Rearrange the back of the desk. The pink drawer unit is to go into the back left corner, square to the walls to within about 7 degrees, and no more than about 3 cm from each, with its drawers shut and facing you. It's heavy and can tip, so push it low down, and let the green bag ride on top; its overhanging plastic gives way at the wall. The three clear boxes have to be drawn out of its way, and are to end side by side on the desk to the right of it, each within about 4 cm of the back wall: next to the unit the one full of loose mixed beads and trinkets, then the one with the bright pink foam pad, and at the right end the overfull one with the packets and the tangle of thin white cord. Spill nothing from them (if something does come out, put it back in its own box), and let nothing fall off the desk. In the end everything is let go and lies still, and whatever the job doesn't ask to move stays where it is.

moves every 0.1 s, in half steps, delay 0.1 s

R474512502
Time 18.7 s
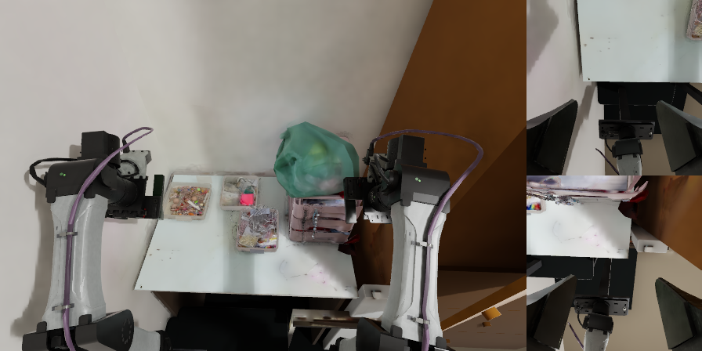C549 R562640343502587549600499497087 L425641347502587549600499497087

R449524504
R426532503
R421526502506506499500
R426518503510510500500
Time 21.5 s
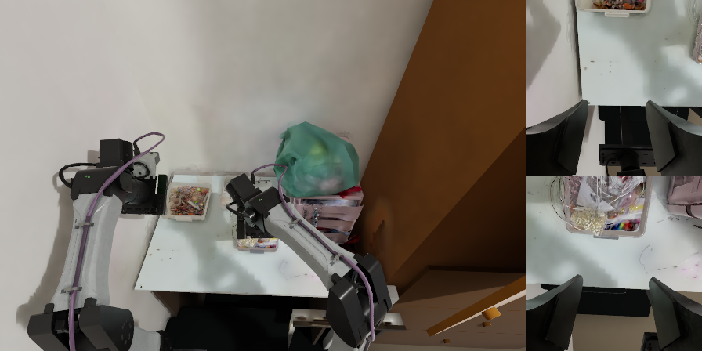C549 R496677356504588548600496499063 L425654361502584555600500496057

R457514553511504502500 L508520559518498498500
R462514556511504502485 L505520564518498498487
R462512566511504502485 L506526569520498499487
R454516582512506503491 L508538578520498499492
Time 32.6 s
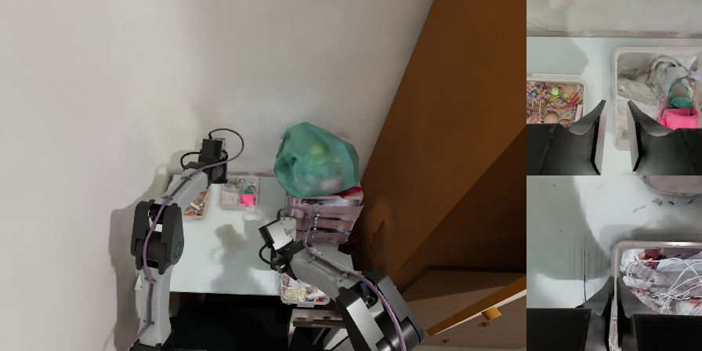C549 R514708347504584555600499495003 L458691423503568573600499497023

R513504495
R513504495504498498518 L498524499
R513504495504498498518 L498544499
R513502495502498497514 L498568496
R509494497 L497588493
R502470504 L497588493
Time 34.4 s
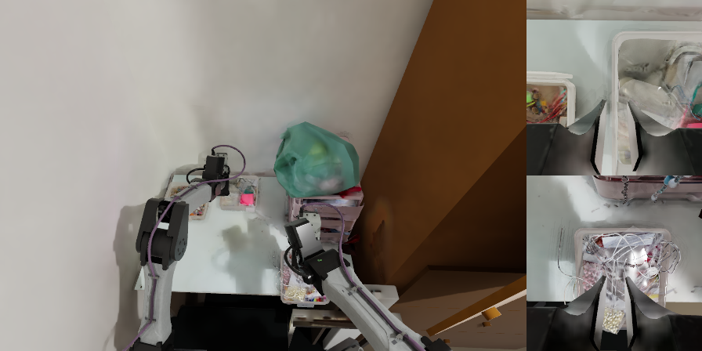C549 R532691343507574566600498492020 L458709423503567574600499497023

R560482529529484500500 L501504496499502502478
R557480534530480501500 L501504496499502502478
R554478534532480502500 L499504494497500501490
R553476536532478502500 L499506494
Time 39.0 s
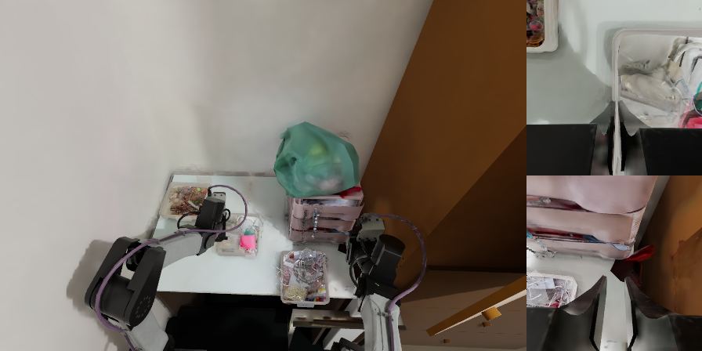C549 R566686353498542591600500502020 L461710373503571570600499496003

L512478436513498499498
L513478434513498499498
L513478434513496499498
L512478433513496499498
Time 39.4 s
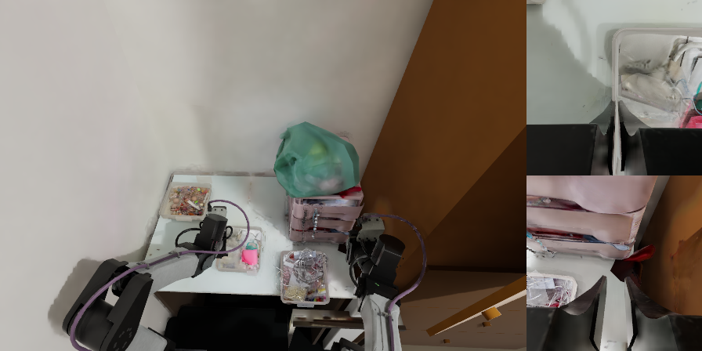C549 R566686353498542591600500502020 L463710357505571571600499494003

L510478432513494499498
L509478434513494499498
L508480435513494499498
L508482435511492498498
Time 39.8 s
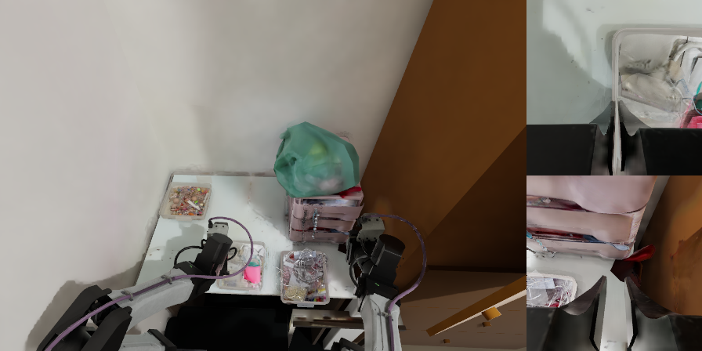C549 R566686353499542591600500502020 L465710345505570571600500493003

L503492461511492498498
L498504484510492500498
L497502505508490498498
L497502505508492498498
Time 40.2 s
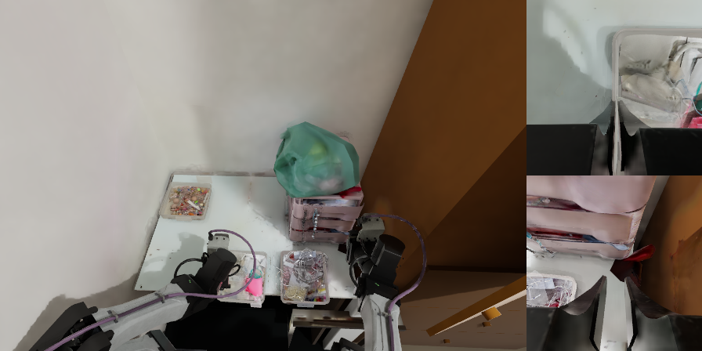C549 R566686353499542591600500501020 L466710339505569572600500494003

L497502505506494499498
L497502505506494499498
L497502505506494499518
L497502505506494499518
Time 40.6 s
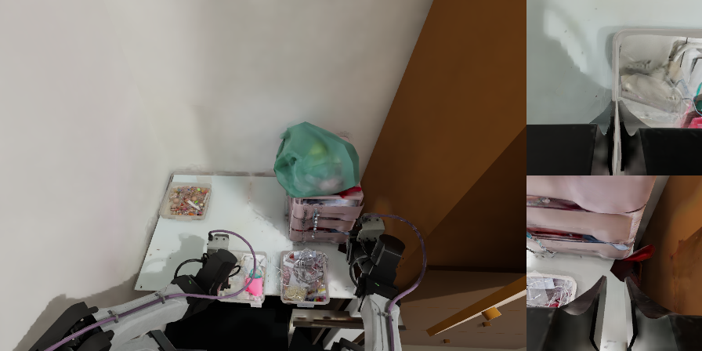C549 R566686353499542591600500501020 L466710339504569572600500494006

L498500506506494499514
L513478521513496492500
L513478521512498493500
L514480519510498492500
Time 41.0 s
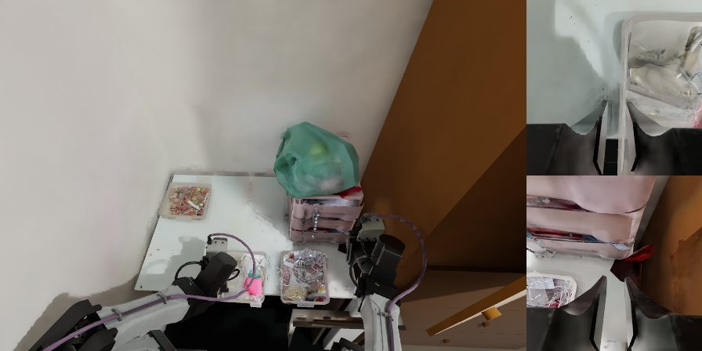C549 R566686353499542591600500501020 L464713337501571571600503496020

L514480519510498492500
L513482516509500494500
L513466513507500493500
L510452510506502494500
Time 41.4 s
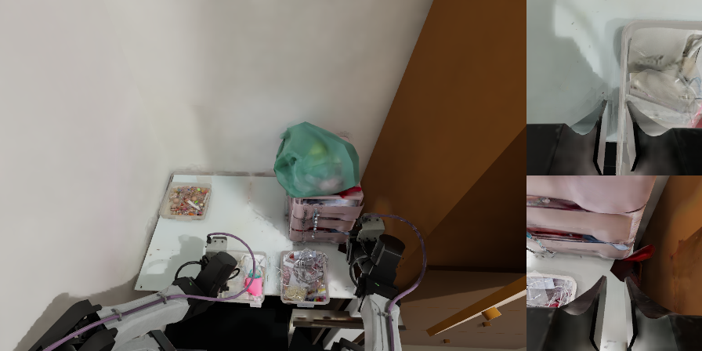C549 R566686353499542591600500501020 L464712338501569573600502497020

L510426510503502495500
L508408506
L494418523
L477442538492502504500
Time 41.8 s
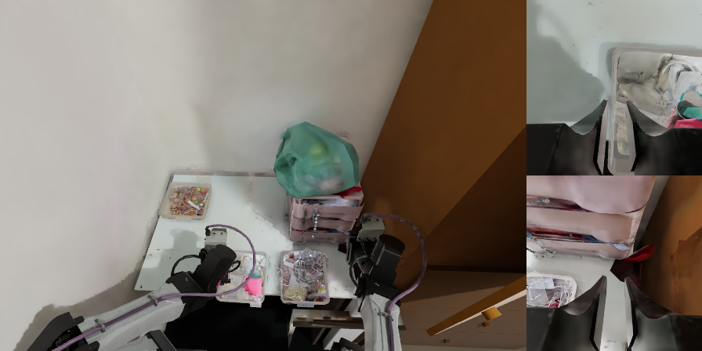C549 R566686353499542591600500501020 L467698342505564577600496497020

L472470534487504508500
R510504507503496502500 L476490546487508508500
R520510513507492507500 L485500555487514505500
R527514521510488510500 L483500571488516504500
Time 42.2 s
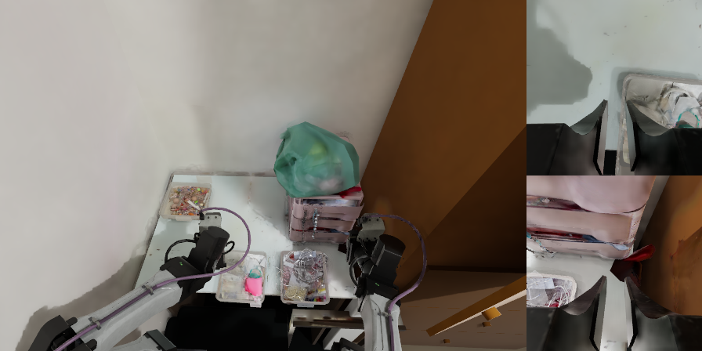C549 R568687353499542591600501501020 L461695351498566575600500502020

R517508518513486506500 L497490558496516499500
R512500525520482506505 L506480567499518497500
R515494532525478505505 L504480575501518496500
R524500536526478508500 L498480593499516494500
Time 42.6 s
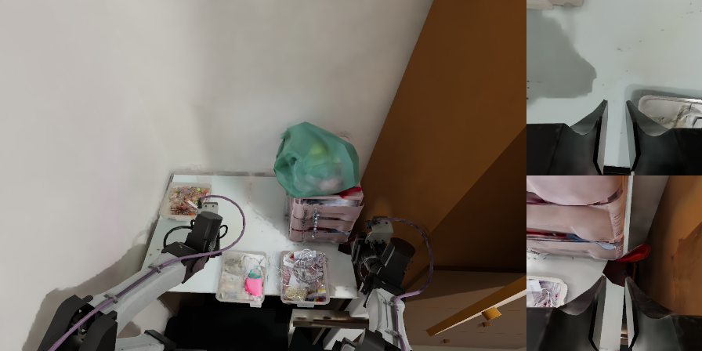C549 R572691355494539592600508503024 L458696360498569572600502501020

R514494529521480505500 L499482572501514496500
R508488532522482503500 L503482570501516496500
R506484538522482500500 L502482576501518496500
R511494541519484503500 L493484592501516496500
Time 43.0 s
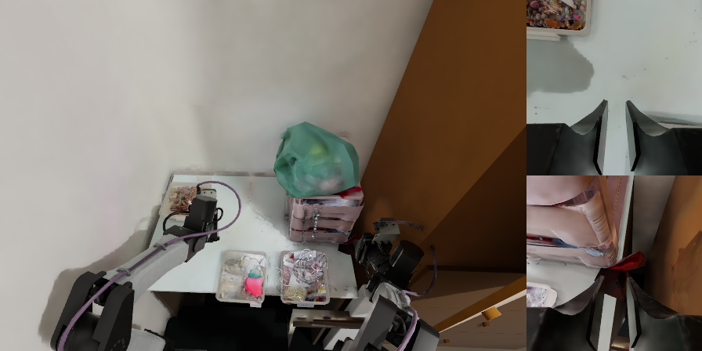C549 R575694358488533594599511509024 L455695371499570571600502500020

R511488534516488501500 L493486570501514496500
R512478539516490498500 L497486568501514496500
R512472547518492495500 L498484574501516496500
R511480551515494496500 L490486590501514496500
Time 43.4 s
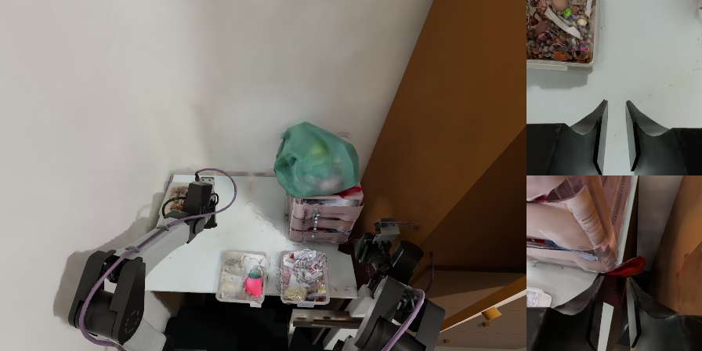C549 R577696361485530594598513511024 L452693383499570572600501500020

R506484541511494498500 L492492565498514496500
R502484543509494497500 L493496560495514497500
R505484547508496496500 L493496563495514497500
R505492549508496496500 L488496571494514498500
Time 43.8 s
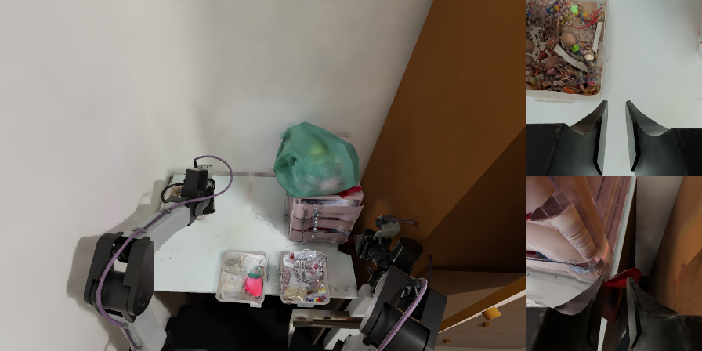C549 R577697365484528594598513513024 L450692395500568573600501499020

R507494543507498497500 L487502554492514497500
R507494539507498497500 L491506542489514498500
R507490539507498497500 L496508531489514498500
R507490539508498496500 L497508529489512498500
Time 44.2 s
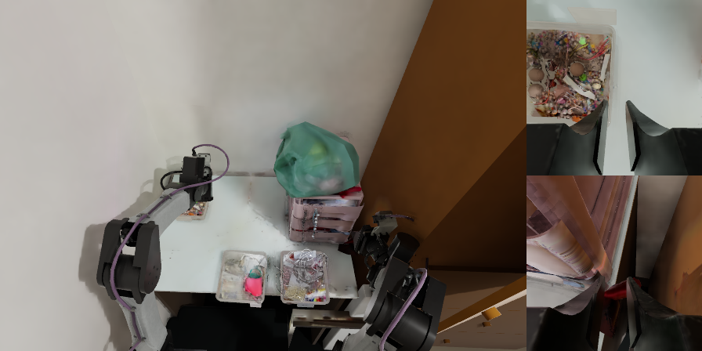C549 R577698369483528594598513514024 L447691406501568573600501498020

R507490536507500497500 L495508521489512498500
R506492531505500496500 L496508517492512497500
R505490528505500496500 L495508514492512497500
R507490529505498496500 L497510512492512497500
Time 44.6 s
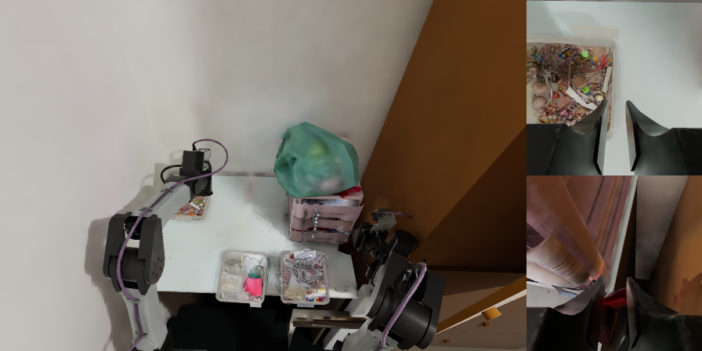C549 R577698371483528595598513513024 L446691409501569573600501498020

R507494529505498496500 L497510515492512497500
R505494528505498496500 L497508515492510497500
R502494526505498496500 L498508511492510497500
R503492524507498497500 L499508504492510497500
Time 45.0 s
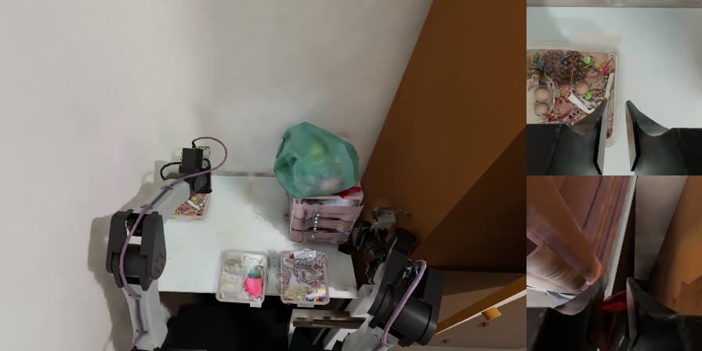C549 R577699372483528594598513513024 L446690412501569572600501498020

R504490522507498497500 L501510498492510497500
R505490521507498497500 L501510498492510497500
R505488521507498497500 L501510498492510497500
R505488521 L503510499493510496500
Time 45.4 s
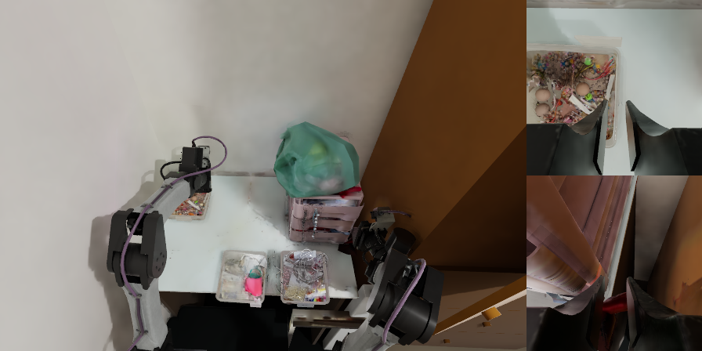C549 R577699373484528595598512514024 L446690412501570572600501497020

R503490517 L501510498495510497500
R500494510 L502508497497508498500
R498498503 L504502498
hold
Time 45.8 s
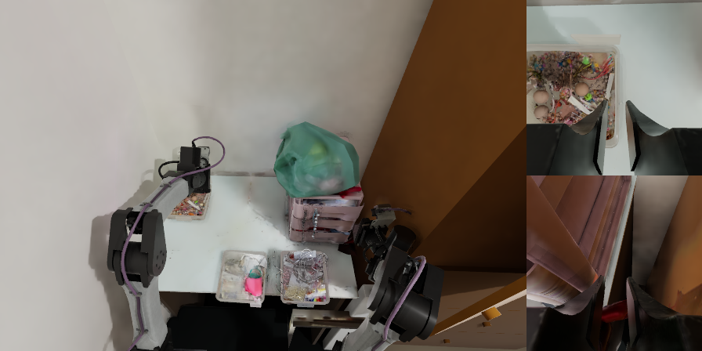C549 R578698375483526595598511514024 L446692412505571570600500493020

hold
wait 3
L499520502
L499540502
R501504520 L498560503
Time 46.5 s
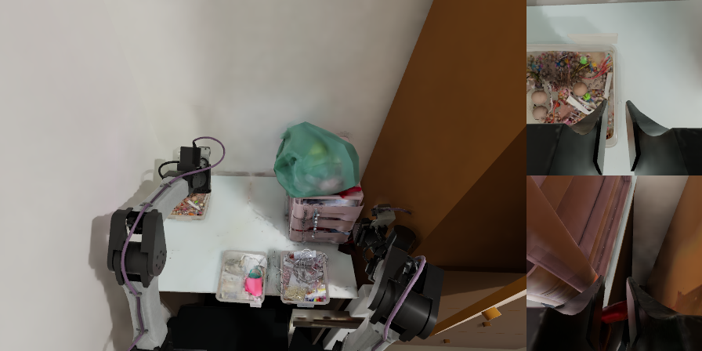C549 R578698375483526595598511514024 L446692412506571570600500492020

R501506542 L497576501500498500500
R501508559 L497576501
R505508564 L499564502
R510508564 L498546503506498499500
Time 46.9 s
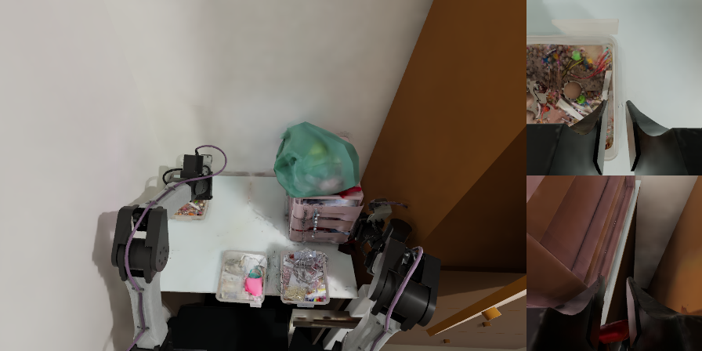C549 R577699383481526595598511517024 L446704411505573568600500492020

R510510564 L498536506507498500500
R510510564 L498524506506498499500
R507512565497506501500 L498516503
R506512562496506502500 L497512501
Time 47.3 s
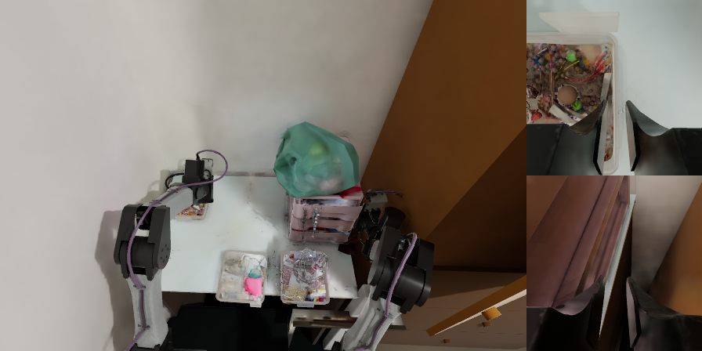C549 R578699395481524595598510517024 L446707412506572569600500492020

R507514558494506501500 L497510498
R506520533491506503500 L497512498
R505522528491504503500 L497512498
R505524525489504505500 L498510496
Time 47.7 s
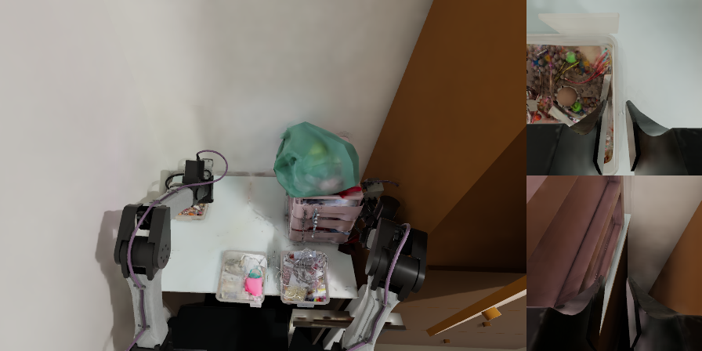C549 R578699403482522596598509517024 L446707412506572569600500492020

R506524531491504503500 L497506498
R504524519491504503500 L498504499
R504522512491506503500 L497500501502498501480
R505522511491506503500 L498500499500498500480
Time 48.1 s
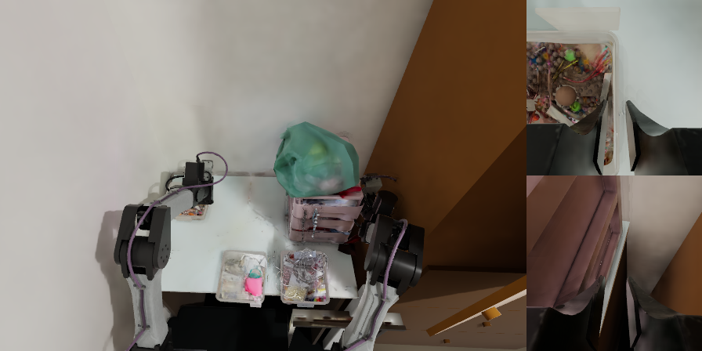C549 R578699408481522596598509517024 L446708412506571570600500492009

R505522513491504503500 L498500499500498500492
R504522515491504503500
R503522514491504503500
R504522512491504503500
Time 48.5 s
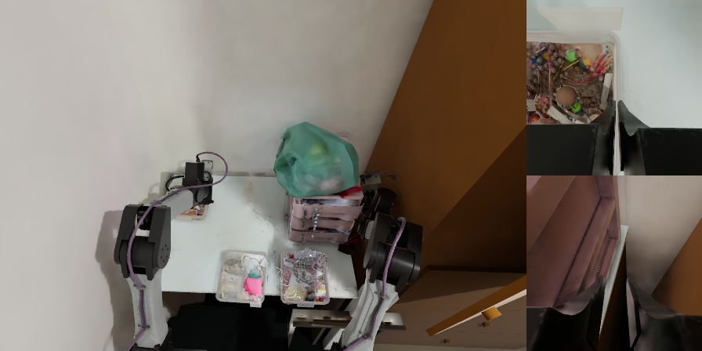C549 R579699411481522596598510517024 L446708412506571570600499493003

R504522508491504503500
R503522502491504503500
R504522498489504502500
R502522497492504502500
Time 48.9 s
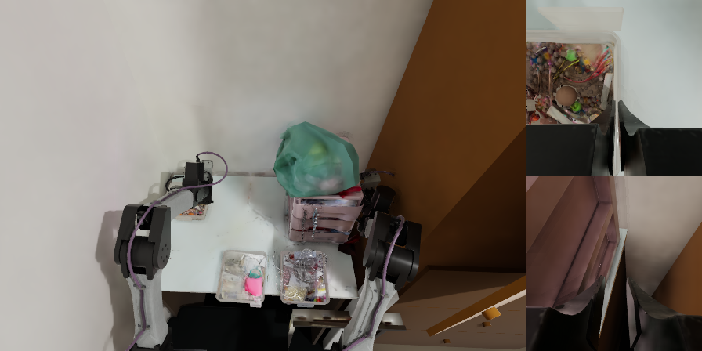C549 R579699413481523595598510517024 L446708412506571570600499493003

R502522497492504502500
R503522495492504502500
R503520495492504502500
R502514497494502501500
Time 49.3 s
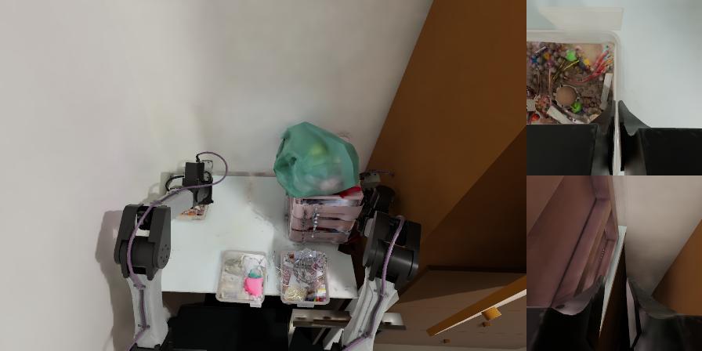C549 R579701413482525595598511516024 L446708412506571570600499493003

R501508498
hold
hold
hold
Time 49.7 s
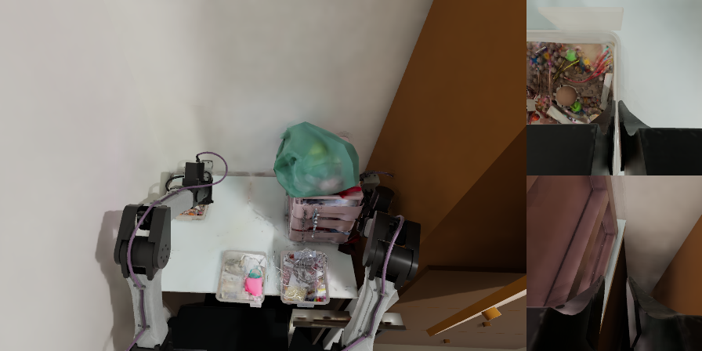C549 R579702412483527595598512515024 L446708412506571570600499493003

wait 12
L501488491
L503474485
L509476455
L514478430
L513478427502498501498
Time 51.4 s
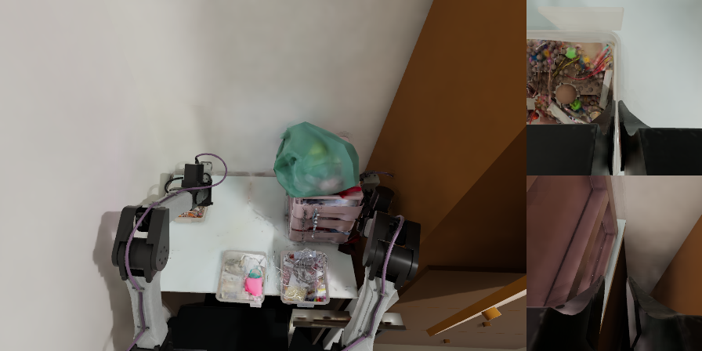C549 R579702412483527595598512515024 L445708405504573569600499495003

L520478431
L525478435507500500498
L524478432507500500498
L524478429507500500498
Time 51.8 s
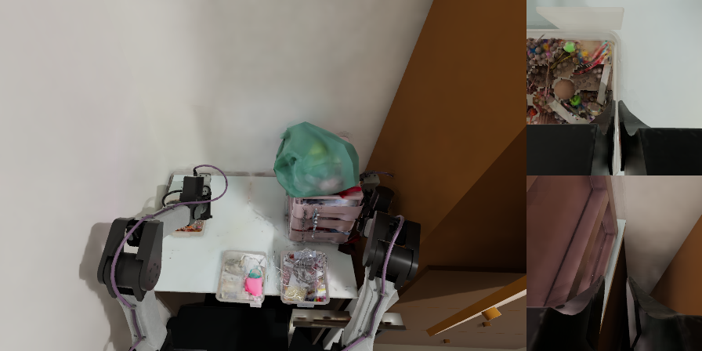C549 R579702412483527595598512515024 L447708391503573568600499496003

L521478430507500500498
L520478431507500500498
L520480431507500500498
L520480431507500500498
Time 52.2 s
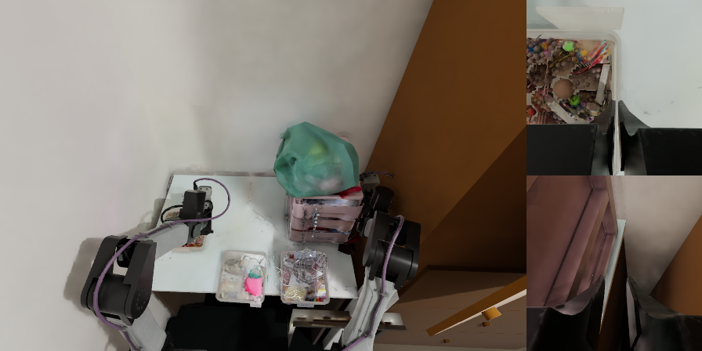C549 R579702412483527595598512515024 L449708377503574568600499497003

L518480435507500500498
L515480431507500500498
L514480430507500500498
L514482430507500500498
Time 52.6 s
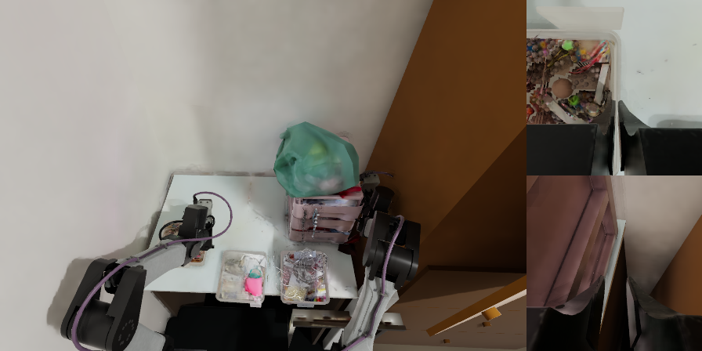C549 R579702412483526595598512515024 L451708364503573568600499496003

L514482430506500502498
L511484430
L509486434
L504486452
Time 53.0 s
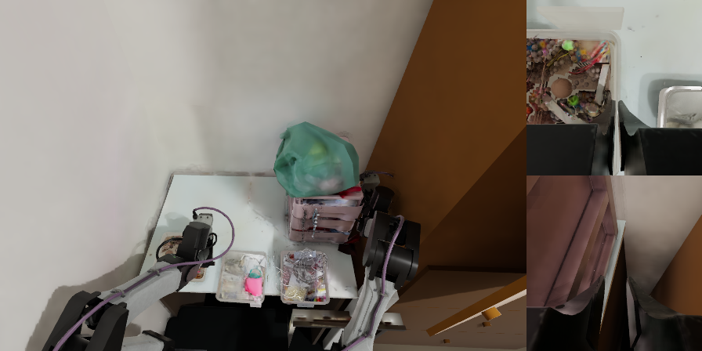C549 R579702412483526595598511515024 L454708351504572569600498495003

L503488461
L502490468
L502492468
L501490474
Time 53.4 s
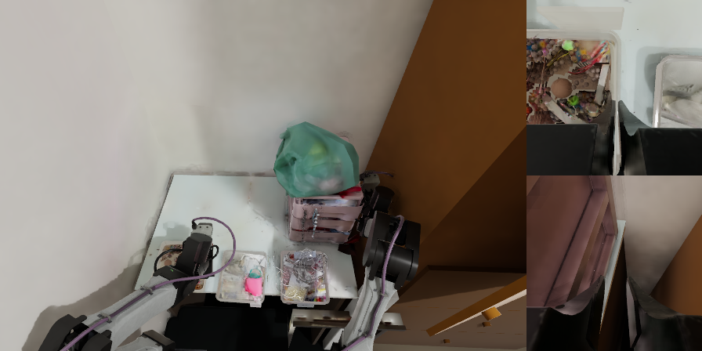C549 R579702412483526595598511515024 L454708344504572570600499496003

L500490478
L500490486
L501496491
L501502496
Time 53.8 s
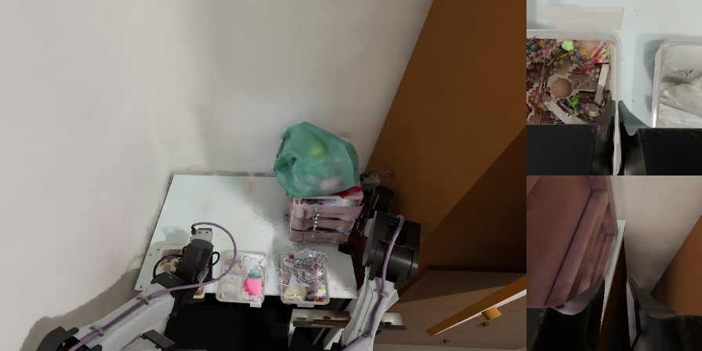C549 R579702412483526595598511515024 L454708342503572570600499497003

L501506498
L501510498
L501508498
L502508497
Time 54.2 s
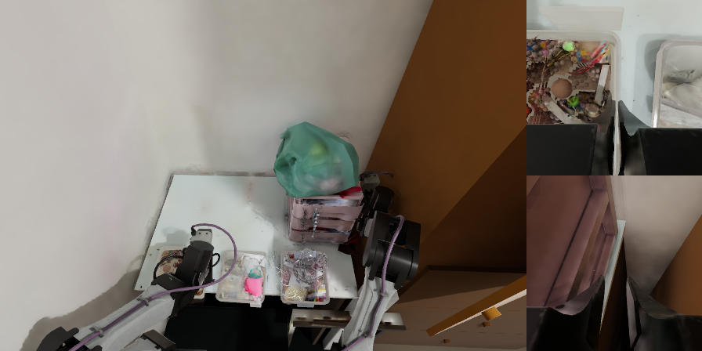C549 R579702412483526595598511515024 L454708342503570571600499497003

L502508494
L502508494
L502508494
L502508494
L502508494
L502508494
R476500500498494503500 L502508494
R450502502498488506500 L502508494
R432504504497482508500 L502508494
R414506502495474511500 L502508494
R396506500494468513500 L502508494
